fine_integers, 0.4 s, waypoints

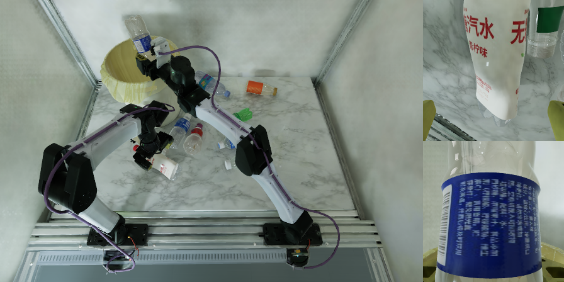R 519 197 360, 70 69 19, 71 -71 -1, 52. L 262 180 104, -3 -3 -100, 83 -56 -1, 91. Camera -110 -9 851, 51 -1 -86, -1 -100 1
51933,19695,36040,-15620,-6358,-18957,5242,26162,17994,10413,27619,14642,-625,9148

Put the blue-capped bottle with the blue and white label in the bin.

51348,18961,38648,-15271,-6090,-19309,1234,26162,17994,10414,27619,14642,-625,9295
